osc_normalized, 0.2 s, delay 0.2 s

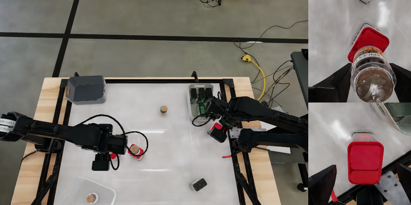R 65 -344 110, 0 -1 -100, 79 -61 1, 68. L -36 172 136, 0 1 -100, -100 1 0, 41. Camera -162 -17 931, 40 -2 -92, -1 -100 2

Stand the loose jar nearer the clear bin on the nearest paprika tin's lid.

[0.002, 0.003, 0.000, 0.000, 0.000, 0.000, -0.67, -0.003, 0.002, -0.001, 0.004, 0.001, 0.001, 0.27]
